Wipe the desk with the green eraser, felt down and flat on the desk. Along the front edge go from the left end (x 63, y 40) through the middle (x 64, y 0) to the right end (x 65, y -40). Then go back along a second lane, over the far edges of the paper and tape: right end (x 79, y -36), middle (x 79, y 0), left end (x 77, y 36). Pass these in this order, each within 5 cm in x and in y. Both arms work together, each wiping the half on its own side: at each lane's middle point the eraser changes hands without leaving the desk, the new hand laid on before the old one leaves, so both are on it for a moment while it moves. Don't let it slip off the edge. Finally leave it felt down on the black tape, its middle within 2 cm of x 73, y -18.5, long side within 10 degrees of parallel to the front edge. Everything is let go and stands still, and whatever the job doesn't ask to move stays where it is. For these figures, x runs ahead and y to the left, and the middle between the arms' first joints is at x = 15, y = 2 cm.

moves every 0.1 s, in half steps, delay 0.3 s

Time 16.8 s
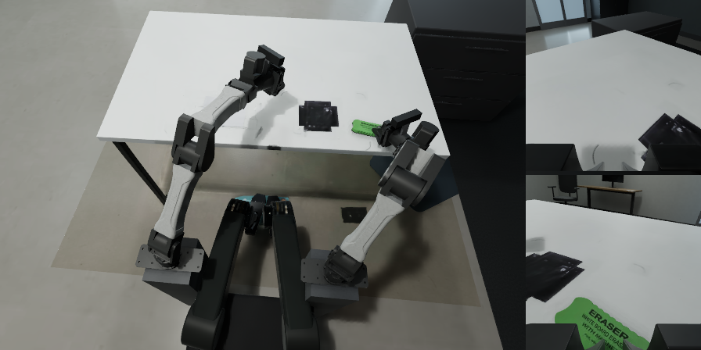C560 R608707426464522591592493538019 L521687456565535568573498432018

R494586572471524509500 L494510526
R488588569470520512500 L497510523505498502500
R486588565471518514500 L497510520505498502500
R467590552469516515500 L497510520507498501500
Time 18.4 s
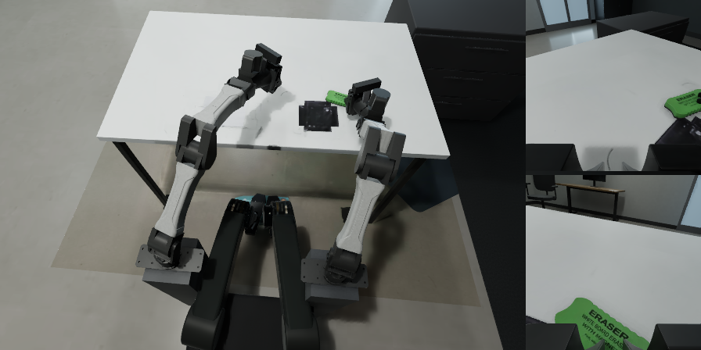C560 R581707461475521594596490528019 L519689462563534569574500433018

R388594475465488511500 L503496496
R391594476465486508500 L503498496
R389592477465486508500 L503496496
R390592479465484508500 L503498496
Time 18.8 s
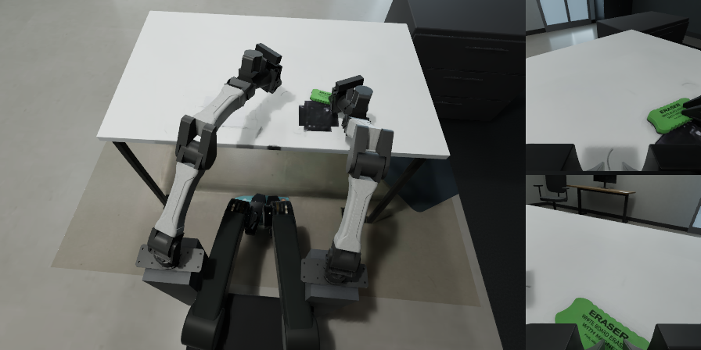C560 R566707463469521593594491533019 L519689462563534569574500433018

R394592481464484506500
R397592484466482505500 L499502498
R398592481468482504500 L499508498
R401592479468480504500 L499514498
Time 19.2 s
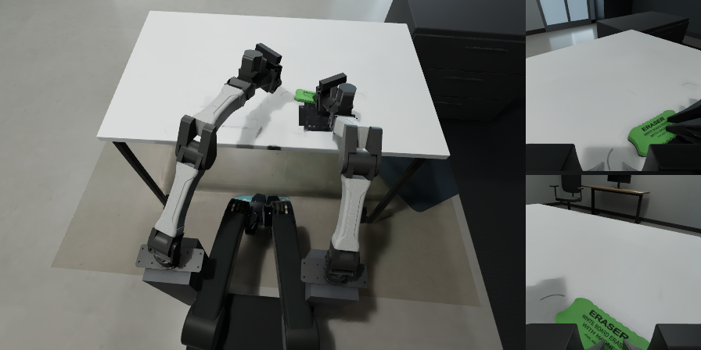C560 R550707463461522589591492541019 L519689462563534569574500433018

R399590471469480501500 L499524498
R400586464469478501500 L499532498
R409584459469478501500 L498534497
R430584461469482501500 L501524497
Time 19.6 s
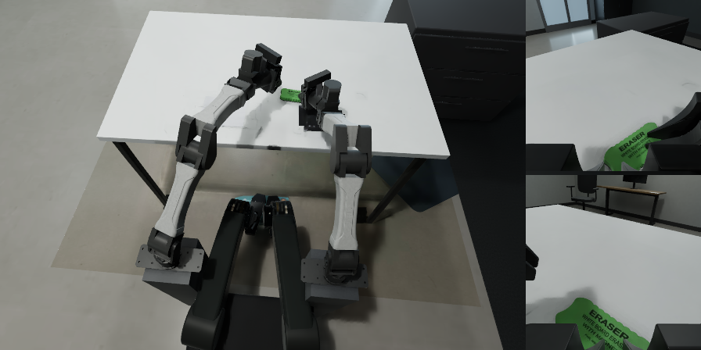C560 R537707465454523586587492549019 L519690462563534569574500433018

R458570466470488500500 L502516499
R480558472470492500500 L500508500
R491548475472494499500 L500506500
R492540477474494498500 L499512498
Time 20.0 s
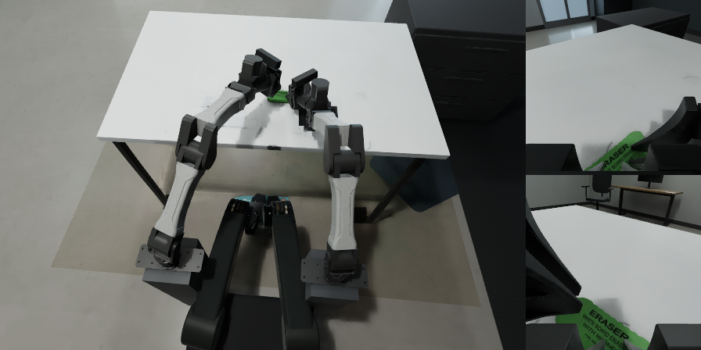C560 R527707463448524582583493555019 L518694462563536569574499433018

R495534478477496499500 L499512498
R495528478478496501500 L499510498
R496522480479496500500 L499512498
R496516480481496499500 L499514498
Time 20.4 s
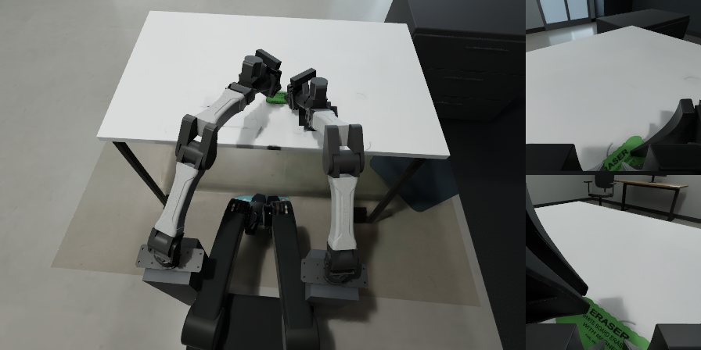C560 R526707462447527581583495556019 L519695462563535569574500433018

R496510481482496501500 L498516497
R496510481484496500500 L498514497
R496510481485496502500 L500514496
R497510483487496501500 L500510496
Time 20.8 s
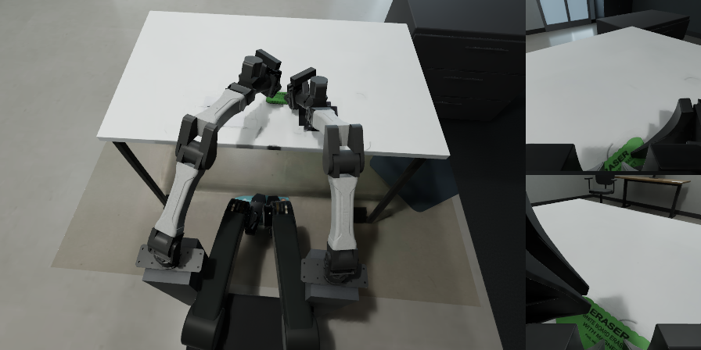C560 R526707462447529580583496556019 L519695462563534569574500433018

R497510483487498501500 L499508498
R497510483487498501500 L499508498
R497510483487498501500
R498510485487498501500
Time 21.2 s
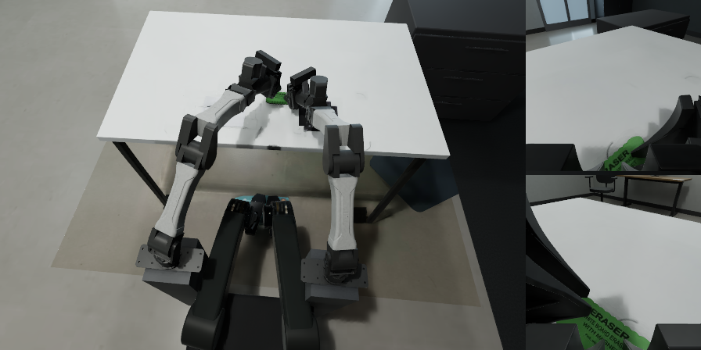C560 R526707462447530579583497556019 L519696462563535569574500433018

R500512488489498501500
R500510491493500499500
R502510495
R500510496
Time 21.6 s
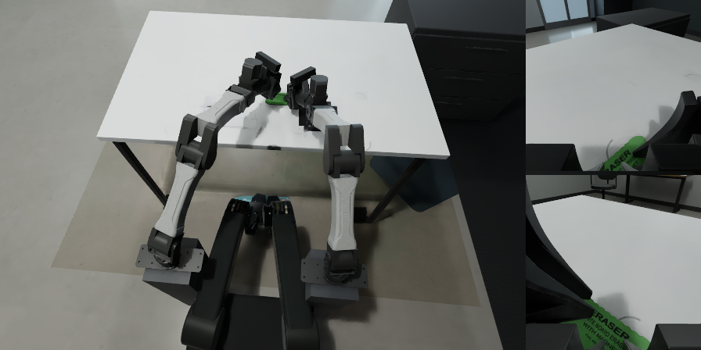C560 R525707461446532578582498557019 L518697462563535569574500433018

R501510497
R502508499
R502508499
R502508499
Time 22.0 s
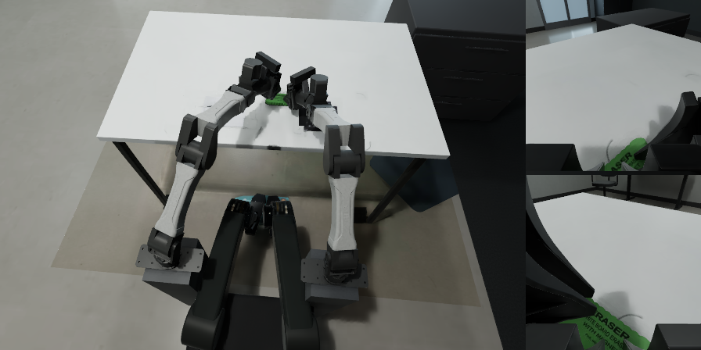C560 R525707460446533577582499558019 L519697462563534569574500433018

R502508499
R502508499
R502508499
R502508499
R502508499
R502508499
R502506499
R502512499 L500526509
R499518498 L501554518
R499522498 L501576522
R493544499 L497608515
R488564502 L491638505494500501500
R483580503 L486644496492500502500
R453582506495496498500 L458610498494498501500
R426582507493494499500 L432572501
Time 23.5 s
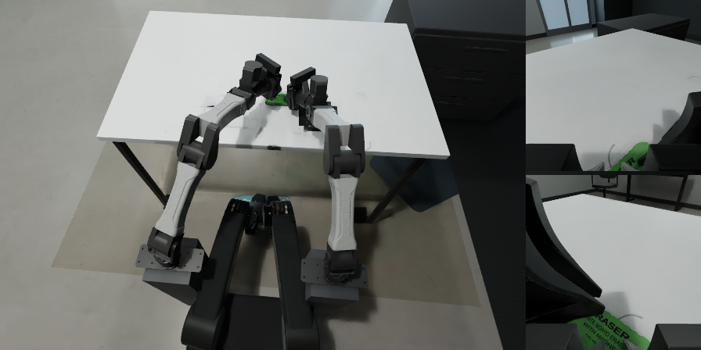C560 R525707460446532578582499558019 L519702463564532570574501433018

R404584508488494500500 L411572492487496505500
R401562503486492499500 L408572487482496508500
R411538501483494498500 L420572483477496508500
R428520499480496497500 L438574479477498508500
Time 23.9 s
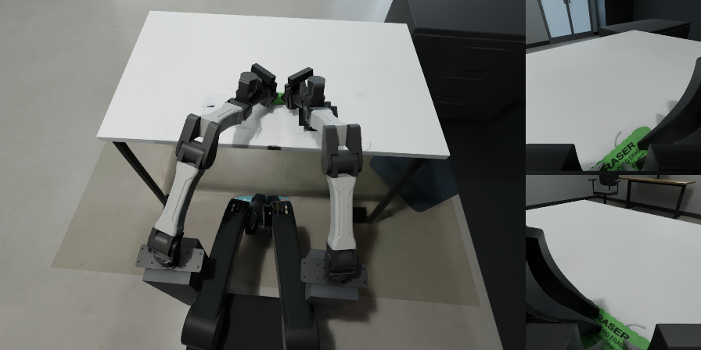C560 R519707463444527578581496559019 L513706465564524573575503434018

R437498498483494498500 L440574479477498508500
R436474501488492500500 L434570480477496508500
R431452504494490501500 L423568481479494507500
R427432497501488502500 L407570485480488509500
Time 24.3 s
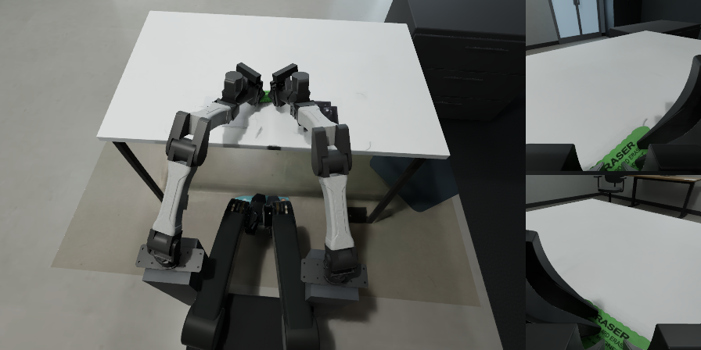C560 R509707464444533576580498560019 L502706466561525575577502436018

R431416491506486503500 L395574488480484509500
R441404489512488505500 L391574490480480509500
R464404497517492506500 L385576491479478507500
R480404502521496509500 L384578489479474507500
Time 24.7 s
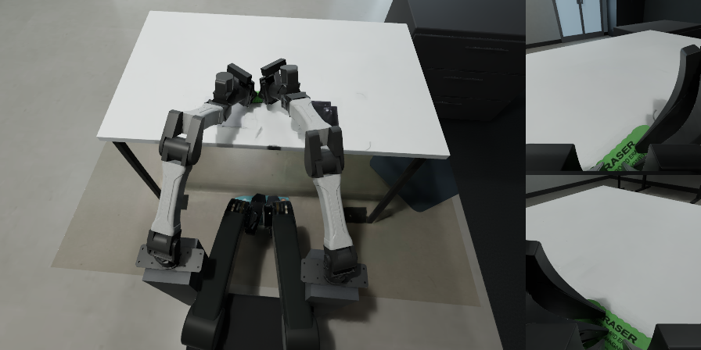C560 R498705460440542568576503565019 L493706465559525577579501439018

R491402505524500510500 L386580488479472507500
R501392497526502510500 L383582487476470506500
R510378497531504510500 L380582489475466505500
R512364500536506512500 L379584488475466505500
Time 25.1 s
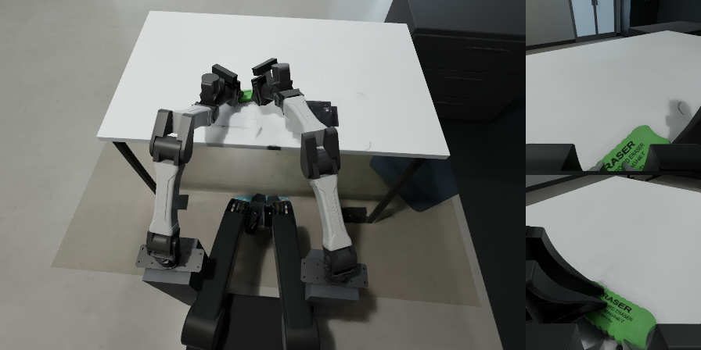C560 R494706455439547564574506567019 L479706465552524582584502446018

R504358523544506512500 L407582485475472505500
R499360539546504513500 L436582483473480506500
R507370533545506514500 L431582483472478504500
R518382515541508512500 L414582481472474504500
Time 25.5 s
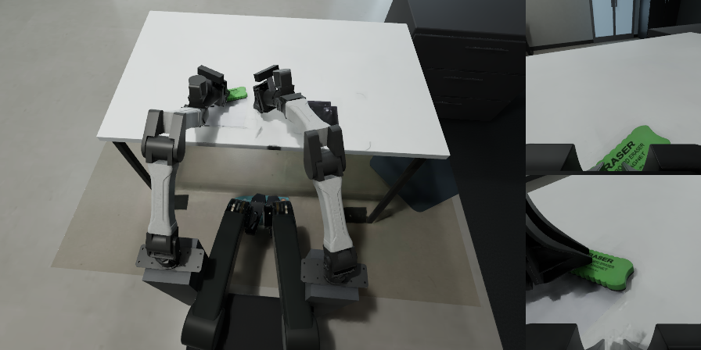C560 R497706448441551562575508565019 L465706466542523588590502456018

R524384502538508511500 L393580480474468503500
R526376506543508511500 L371580482474464503500
R529368511546510513500 L367582483473462501500
R534370515546510513500 L373582482471464502500
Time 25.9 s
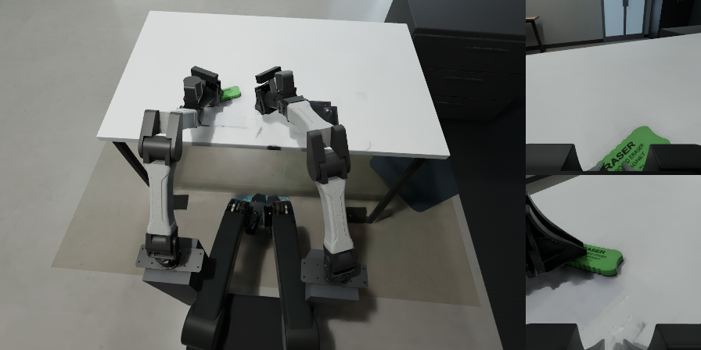C560 R499707443442552563576508564019 L459706466537523590593502462018

R534374520546512513500 L379582480471468502500
R531378524545510511500 L383582478471470502500
R527384524544510512500 L386584476472472499500
R520384528543508511500 L383580476472474499500
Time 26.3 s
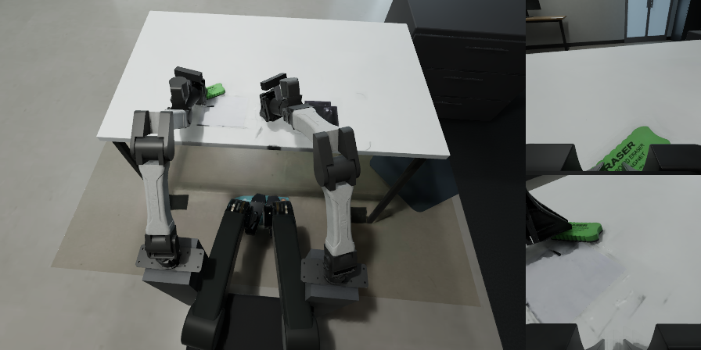C560 R504705436444551565578507562019 L442706468523522595597501476018

R514386533543506511500 L383578478472476499500
R510386538543506511500 L390576479472478499500
R507386542541504512500 L405576466472484499500
R504388544541504512500 L424576453474488498500
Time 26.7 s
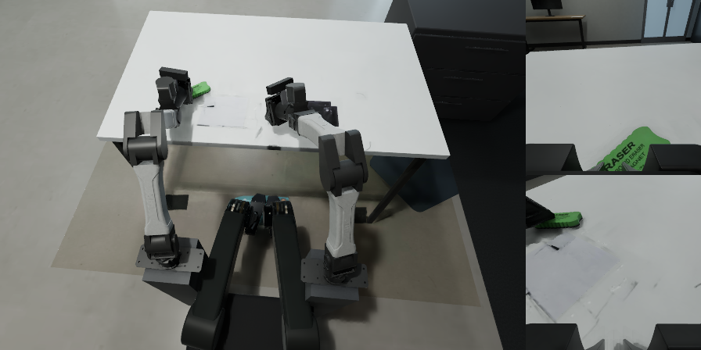C560 R508705432446550568580506559019 L427706468514522597599501486018

R501388547541504512500 L482580451474494498500
R500390546540504510500 L533582452474496498500
R500390546540502510500 L548582462474498498500
R499390544538502511500 L572580469474502498500
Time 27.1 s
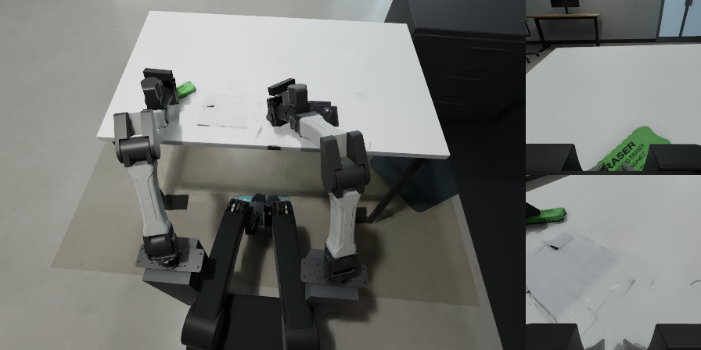C560 R509704432447549568581506559019 L416707466507523597600501493018

R498396542537502509500 L592580472475508496500
R496412539533502509500 L605580471474510494500
R492434532526500506500 L616580470472514495500
R493460524518500504500 L619584468472516495500
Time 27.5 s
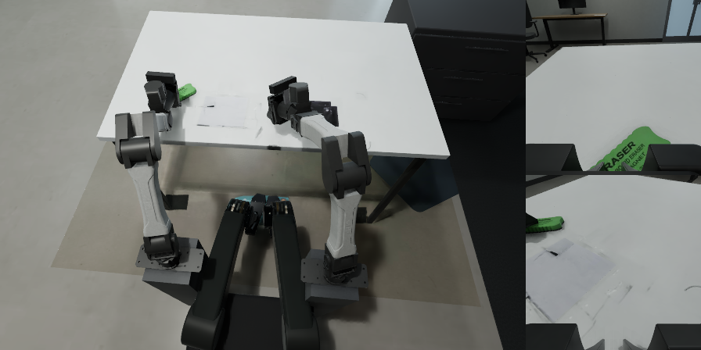C560 R509700433447546571581504558019 L419707464503523597600503497018

R496480514510500501500 L610584464470514496500
R498496508 L606584459470516496500
R499504503 L605584458470516496500
R498506501 L602584457471518498500
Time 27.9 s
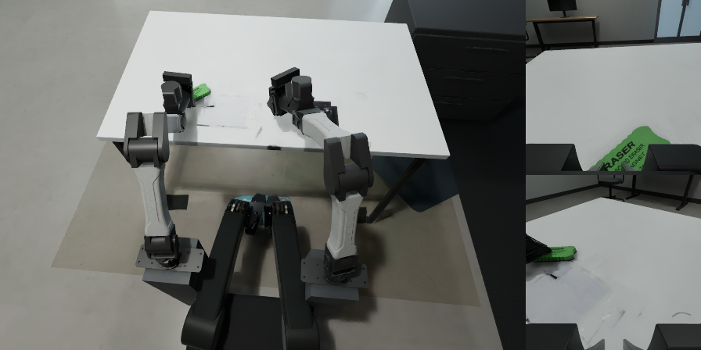C560 R509690438446535576581500558019 L436706463508522597599503491018

R499508498 L604584453471520498500
R499508498 L605584451469524499500
R499508498 L603584450470524500500
R499508498 L605584446470528500500
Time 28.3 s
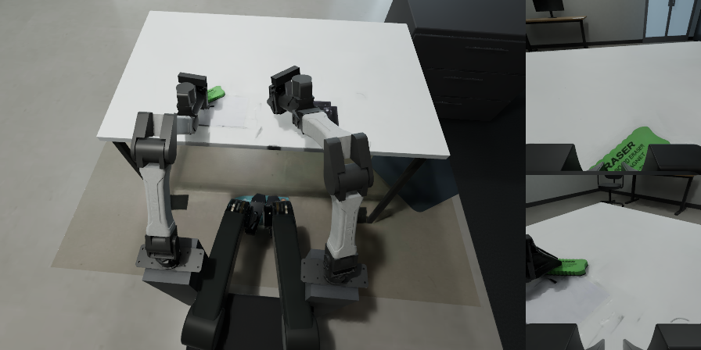C560 R509690438445534577581499558019 L450706462515522596599503484018

R499508498 L608584442470530500500
R499508498 L607584441471532502500
R499508498 L609584437470538503500
R500508500 L610584434471540505500
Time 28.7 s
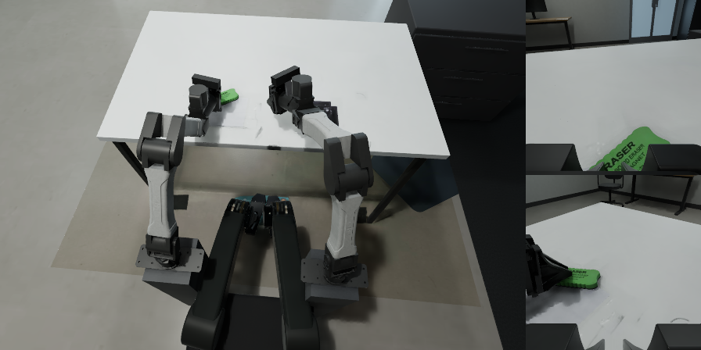C560 R509690438445534577581499558019 L462706459522522595597503476018

R500508500 L606584432471542505500
R500514500 L606584427472544507500
R500520500 L607584424470546508500
R500524500 L601584423471546509500
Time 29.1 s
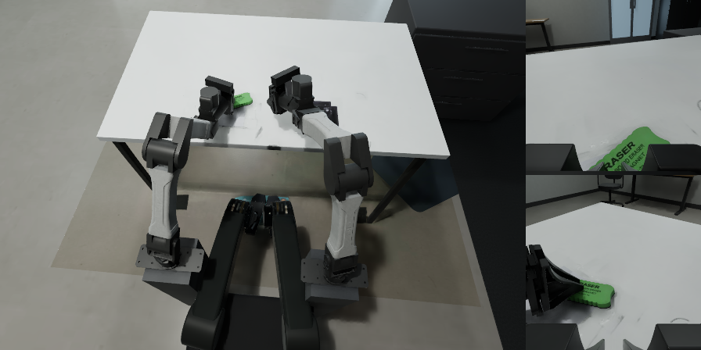C560 R509690438445534577581499558019 L478706455537522590592503462018

R500534500 L602582420471546509500
R502544499 L596578421471546509500
R502550499 L589576425471542509500
R503552496 L565576436469534510500
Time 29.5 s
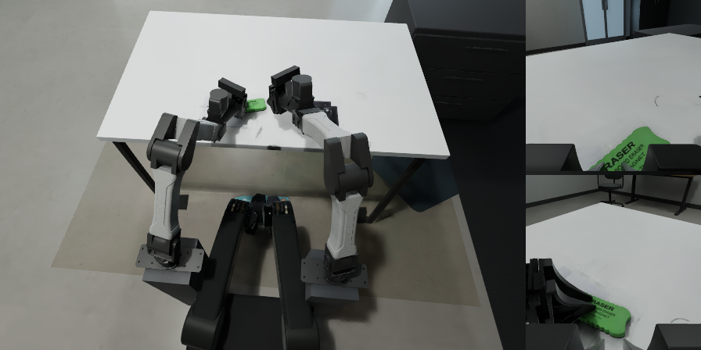C560 R509689438445533577581499558019 L491706450551522583585504447018

R502550495 L542562449469524510500
R502544495 L524550457471518509500
R502540495 L515540462473514508500
R502540495 L513532465475512509500
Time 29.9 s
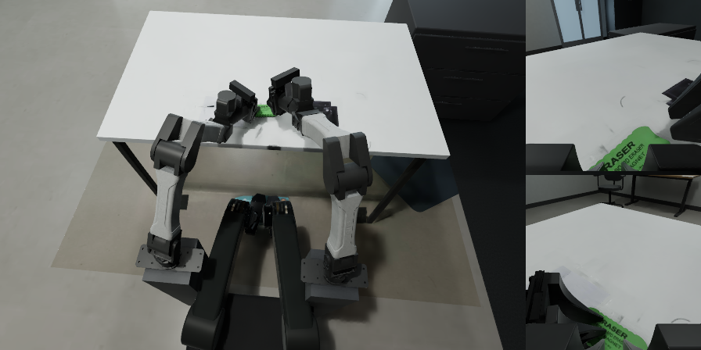C560 R508691439445533577581499558019 L500706446561522576577505437018

R502540495 L511526471477510508500
R502542495 L510522476481508506500
R502542495 L510516481482508505500
R501542493 L509510483485508506500
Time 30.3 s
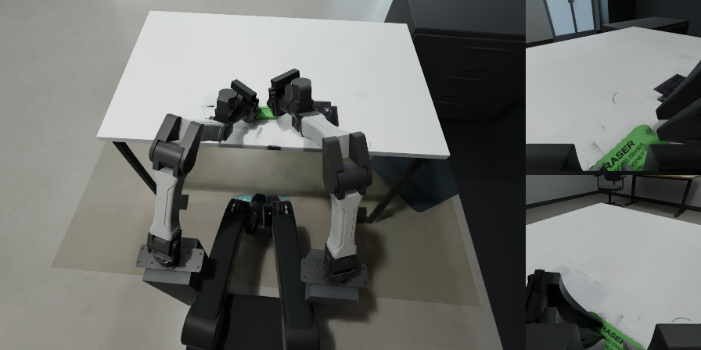C560 R508692439445532577581499558019 L500706443563527573575502434018

R501542493495500498500 L510504485487506505500
R501540493 L508504486489506504500
R503538494 L509504488492506502500
R503538494493500499500 L510504490492506502500
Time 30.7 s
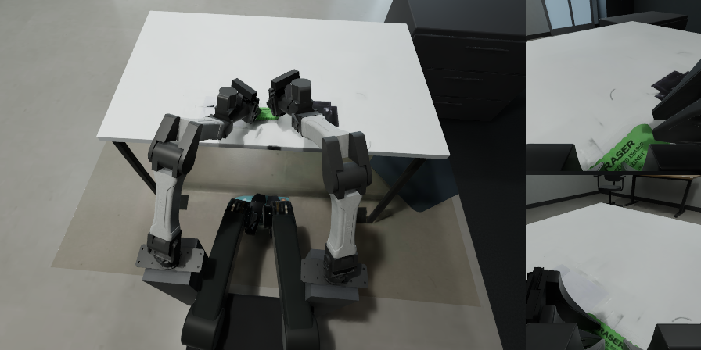C560 R508693439445532577581499558019 L500706442563531571575501433018

R502538492493500499500 L510504490494506501500
R501534493493500499500 L511504491494506501500
R500522496 L511504491494506501500
R500506500 L510504492494506501500
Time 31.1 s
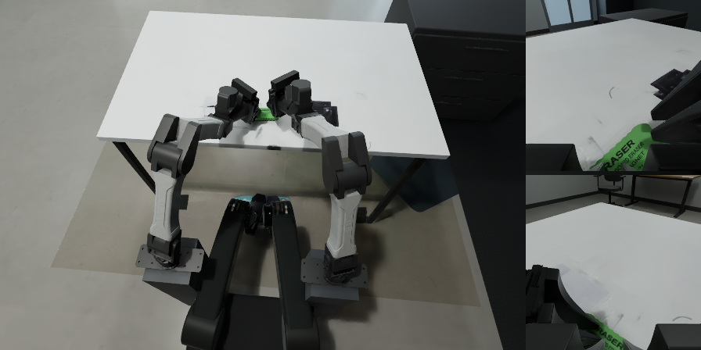C560 R509695438445533577581499558019 L500706442563532571575500433018

R501494502 L508504493
R501492502 L506504494
R500494500 L504504495
R500494500 L503504496
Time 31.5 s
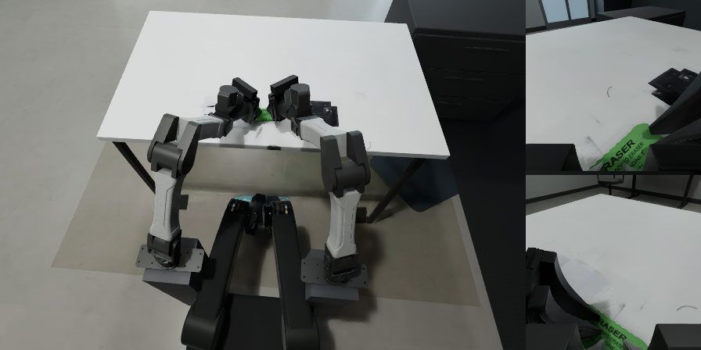C560 R509699438446535576581500558019 L501706441564534569573499432018

R500494500 L500504500
R500494500 L500502500
R500496500
R500496500
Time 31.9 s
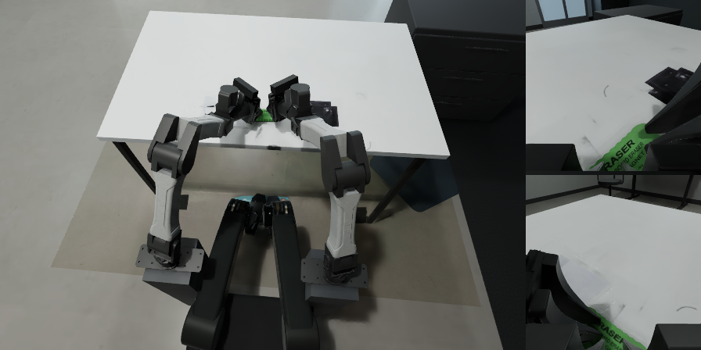C560 R509699438446535576581500558019 L502706441565534568573499431018

R500494500
R500524509 L498502501
R502552515 L498504501
R502574520 L498506501
R508602510 L501508502
R510612497 L505510502
R511600491 L505514502
R525584488 L520486507
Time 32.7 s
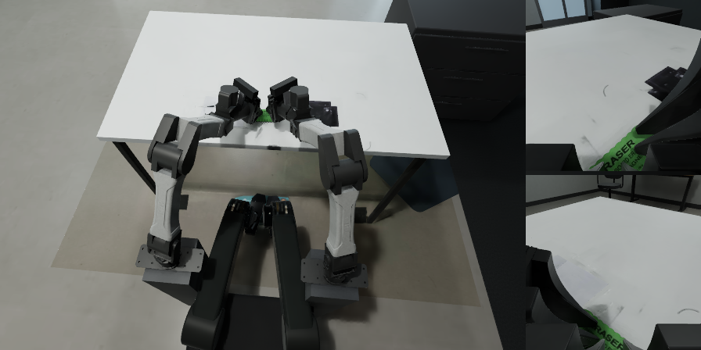C560 R508706440446534577581499558019 L502706441565534568573499431018

R540580485486500496500 L530460513
R553578480481500495500 L540438519
R565582482477502492500 L544424521
R569586480476502490500 L544422517502494499500
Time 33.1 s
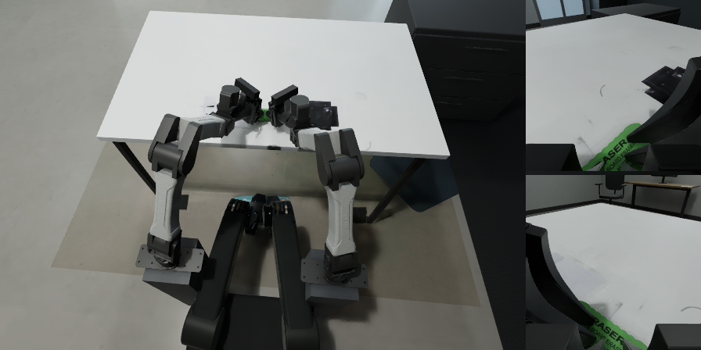C560 R509707441443525579581497559019 L504705440566535566571498430018

R569590480475502491500 L539432513500492500500
R580590479474502490500 L538440511498492501500
R589590478474504490500 L538444511496492500500
R581590478474504490500 L530458513496492500500
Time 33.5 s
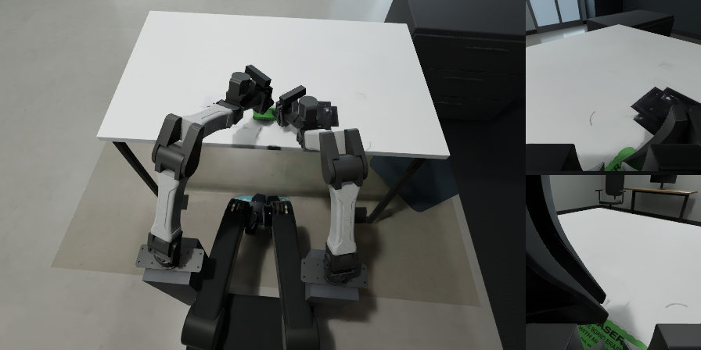C560 R516707442443522579581497559019 L514691442567533566570500429018

R588592476471504489500 L511480503494492501509
R591592474469502490500 L493508492490490503509
R600590474469502490500 L469526469489488504525
R605590476470504491500 L457510451492488502518
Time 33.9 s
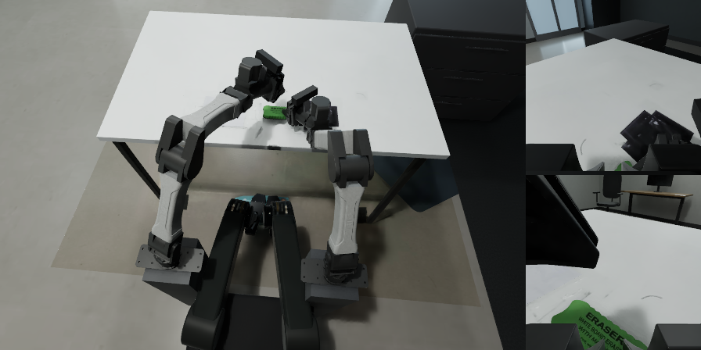C560 R525707444444521580581496558019 L521678442569530566569501428020

R605590476468504492500 L448492435497488499529
R602590478467504493500 L447464438507488496516
R600590479468504495500 L459456454510488494519
R598590479468504495500 L468460472512490493506
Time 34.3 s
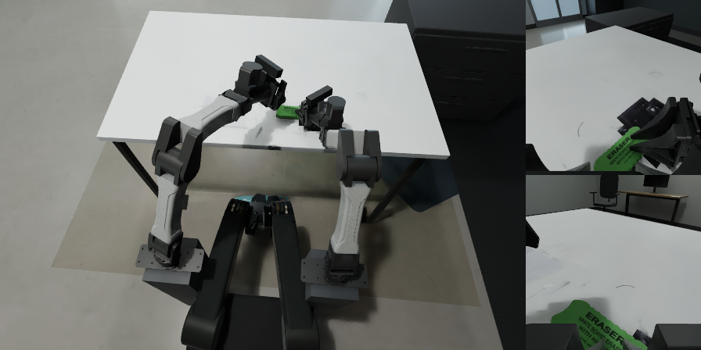C560 R540707445445521581582495557019 L516684434565539565572499430054

R594586480469502497500 L484472495511492491506
R584582478469502497500 L489488504508492493500
R568582478469502499500 L492496511506492494500
R540566478470502500500 L493496513506492494500
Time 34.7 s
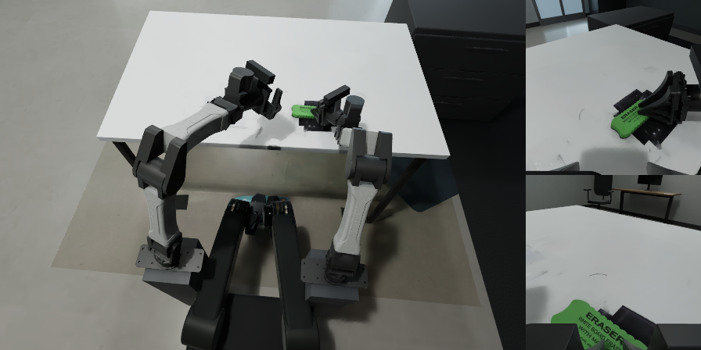C560 R555707446447522582583494555019 L511678425564537567573499431073

R516554480472500499500 L493492513507494496500
R504544482475500500500 L493492513507494496500
R503536485477500499500 L494492510507494496500
R501530486478500501500 L496492509505496497500
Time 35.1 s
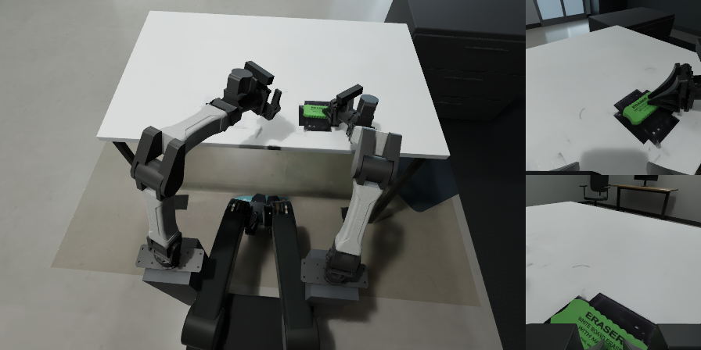C560 R563707446448525582584495554019 L511679425563537568573499432073

R501524486479502500500 L497492506
R500518488481502499500 L497490504
R500514488484500500500 L499492503
R499508489484500500500 L500494500
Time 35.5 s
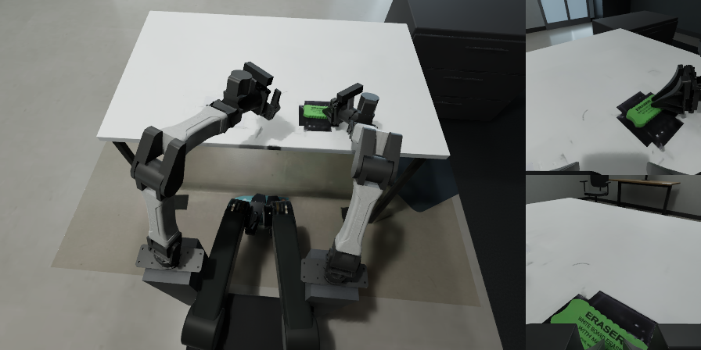C560 R563707446448527581584497555019 L511679426563535570575500433073

R501508490486500499500 L500496500
R500508491487500498500
R501508490490502499500 L500496500
R501508490490502499500
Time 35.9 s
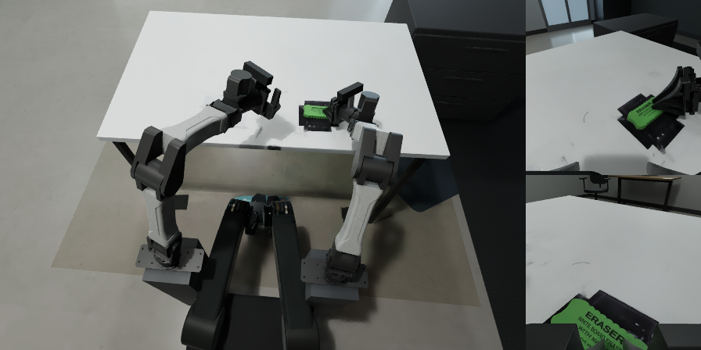C560 R563707446448530580584499555019 L511678427563534570575500433073

R501508490490502499500
R501508490490500499500
R500508491490500499500
R500508491493500499500
R500508491
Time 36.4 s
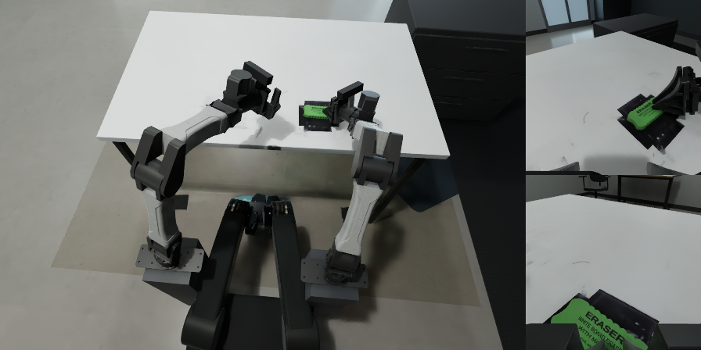C560 R563707445448531580584500555019 L511678427563534570575500433073

R501508493
R500508496
R498508497
R498506497
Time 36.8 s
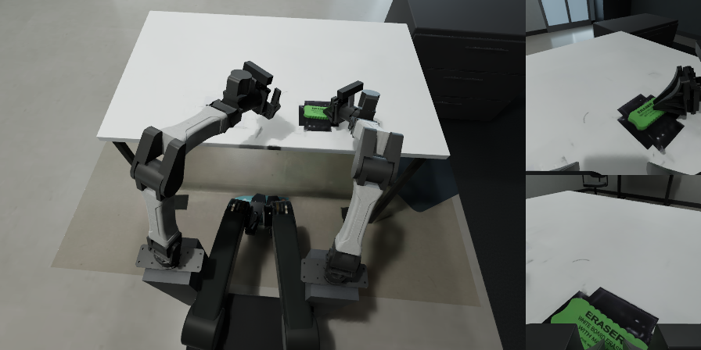C560 R563707445449533579584500554019 L511678427563534570575500433073

R498506497
R499506498
R499506498
R499506498
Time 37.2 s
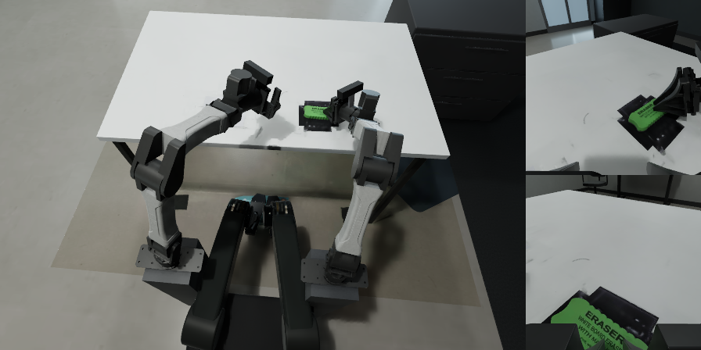C560 R563707445449533579584500554019 L511678427563534570575500433073

R499506498
R499506498
R499506498
R499506498
R499506498
R497462502
R493418508
R502378499
R510342492
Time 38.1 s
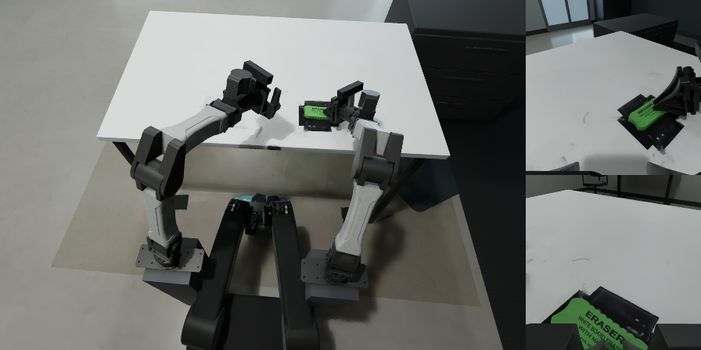C560 R563707445449533579584500554019 L511678427563534570575500433073

R510352497514500497540
R526354476519498496540
R546370451519498496540
R544404460517498497519
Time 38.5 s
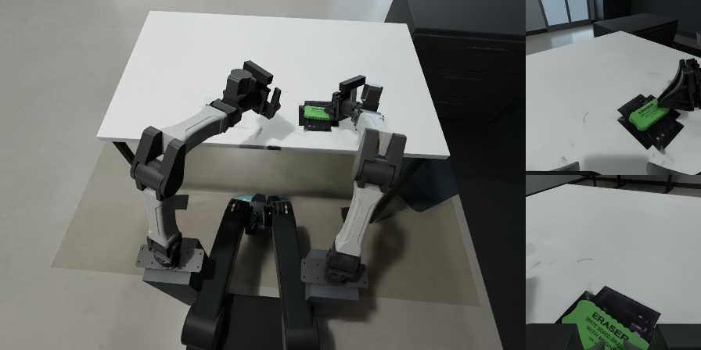C560 R563698441449540576585507553032 L511678427563534570575500433073

R528428475517496497506
R502448499517492497500
R486462508515488498500
R484462509517488497500
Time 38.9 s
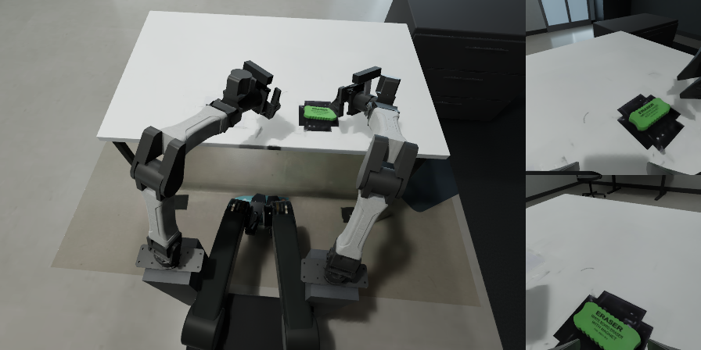C560 R572686435453538579587505549073 L511678427563534570575500433073

R488458511519490496500
R492460514519492496500
R496462514516496496500
R501466513514498497500
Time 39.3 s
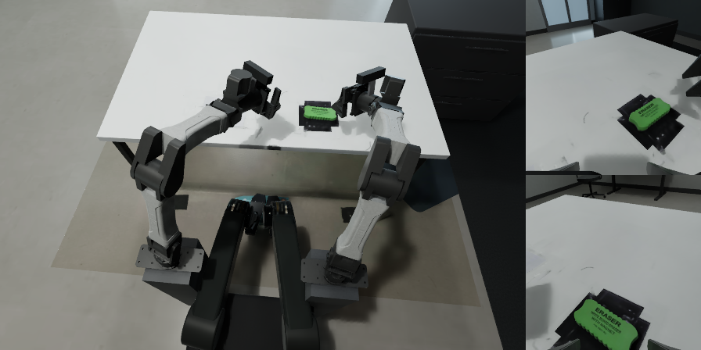C560 R570686434451539578586506551073 L511678427563534570575500433073

R503472510510500497500
R504476507508500498500
R503480505506500499500
R502484503
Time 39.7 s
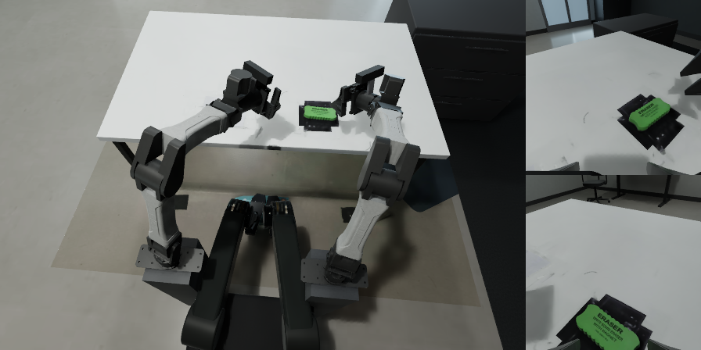C560 R569684435449535578584503554073 L511678427563534570575500433073

R503492501
hold
R502504499
R502504499
